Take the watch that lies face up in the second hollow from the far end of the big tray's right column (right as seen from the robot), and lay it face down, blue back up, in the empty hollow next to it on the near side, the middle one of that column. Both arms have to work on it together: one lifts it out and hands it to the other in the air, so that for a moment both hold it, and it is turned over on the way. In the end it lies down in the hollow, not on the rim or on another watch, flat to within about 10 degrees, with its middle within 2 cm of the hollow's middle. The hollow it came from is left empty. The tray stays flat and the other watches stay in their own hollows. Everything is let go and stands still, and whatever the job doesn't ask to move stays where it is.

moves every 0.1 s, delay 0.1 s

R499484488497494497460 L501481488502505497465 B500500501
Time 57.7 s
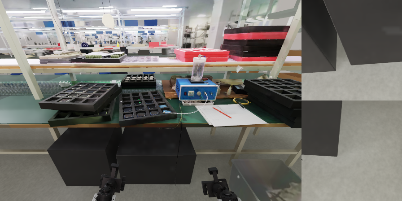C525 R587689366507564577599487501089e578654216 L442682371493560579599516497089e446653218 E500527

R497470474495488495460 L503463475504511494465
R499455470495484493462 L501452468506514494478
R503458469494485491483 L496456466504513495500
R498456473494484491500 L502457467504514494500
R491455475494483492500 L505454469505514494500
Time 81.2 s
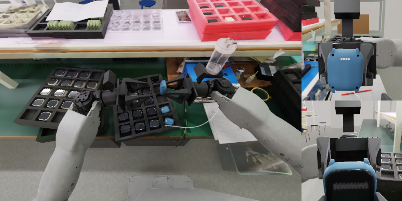C556 R507582323402485490490500599038e635617253 L496581321598483510511501401054e413639223 E500558

R500496500
R500497500
R501497500
R501497500
R500498500
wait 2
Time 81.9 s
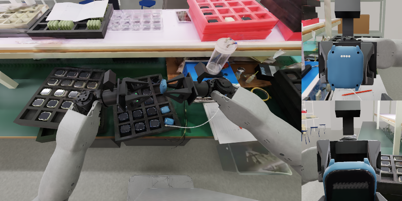C556 R507581323402484490490500599038e635617253 L496581321598483510511501401054e413639223 E500558

L509495501
L517491502
L521489502
L517489502
L513492502
L507495501
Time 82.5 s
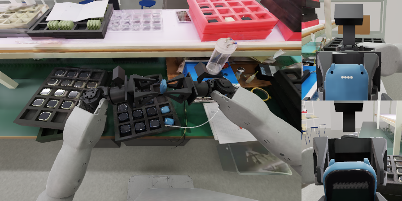C556 R507581323402484490490500599038e635617253 L503578322598483511511501401054e417640227 E500558

L507496500
L507497501
L508497501
L507496500
L507496501
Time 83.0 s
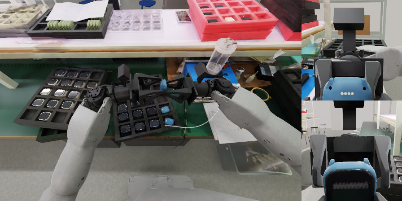C556 R507581323402484490490500599038e635617253 L507577323598483511511501401054e419641230 E500558

L508497500
L505497500
L502498500500500500495
L500499500500500500495
L500499500500500500490
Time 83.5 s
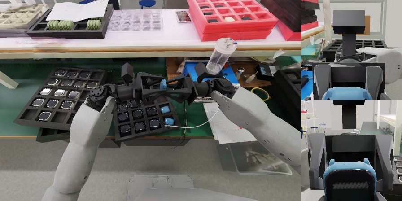C556 R507581323402484490490500599038e635617253 L509576323598483511511501401051e420641231 E500558

L500499500500500500490
L500499500500500500490
L500499500500500500490
L500499500500500500490
L500499500500500500490
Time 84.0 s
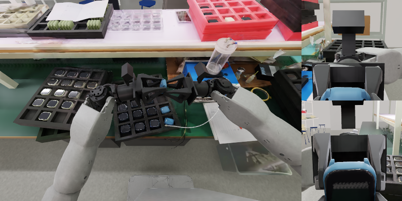C556 R507581323402484490490500600038e635617253 L509576323598483511511501401037e420641231 E500558

L500499500500500500495
L500499500500500500495
L500499500500500500495
L500499500500500500505
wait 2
R500499500500500500514
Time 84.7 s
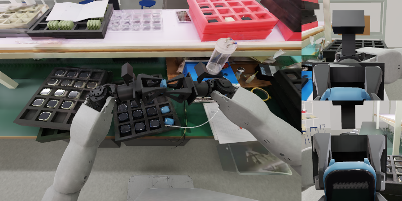C556 R507581323402484490490500600038e635617253 L509576323598483511511501401037e420641231 E500558

R500499500500500500513
R500499501500500500509
R500499502
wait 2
R511501502
R522502503
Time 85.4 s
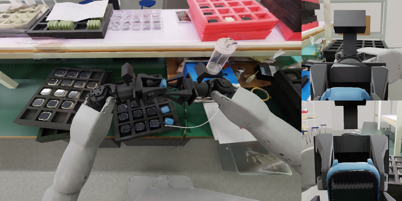C556 R508581322402484489489499599049e636616252 L509576323598483511511501401037e419641232 E500558

R529501503500503500500 L498506506499500508500
R531501504499506499500 L496513512497499515500
R529502502499507499500 L495516517498498519500
R528501499500506499500 L494516520498498520500
R528501497500506500500 L498517518497499519500
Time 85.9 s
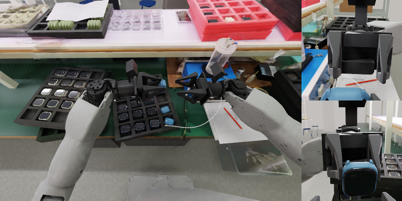C556 R522581324401484497497499600049e645611244 L509583328599506512512499401037e413636239 E500558

R529501496499506500500e520485473 L498515518498499519500
R527502492499506499500e521483471 L497515518498498519500
R525503489499506499500 L497515518498498519500
R515503490499503499500 L497515517498498519500e475468532
R506503496 L498515517498499519500e476466533
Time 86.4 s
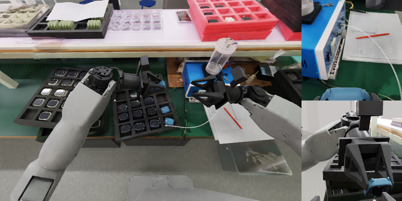C556 R533581321402483506506499600049e653605234 L510592334593535513515498401037e404627252 E500558

L495515518498498519500
L494514520498497519500
L497514517498498518500
L500514514498499518500e474444539
L498514515498499518500e460414546
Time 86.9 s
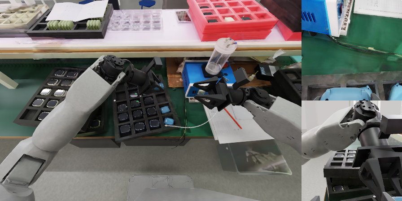C556 R534581320401484506506499600049e654603232 L511603341576564512517498402037e396612267 E500558

L494518517498498522500e456389554
L489524522498496527500e461368562
L487530525497495532500e471349570
L485538525495494537500e482331577
L480545528495493541500e494317581
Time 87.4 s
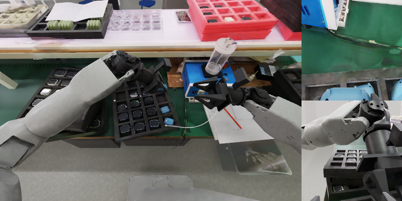C556 R534581320401484506506499600049e654603232 L513605342569572509515498401037e391598277 E500558

L475543529496492540500e497325575
L470547531496491539500e500334569
L464549533497490539500e502345562
L460550533497489537500e504355555
L458548534498489535500e505367549
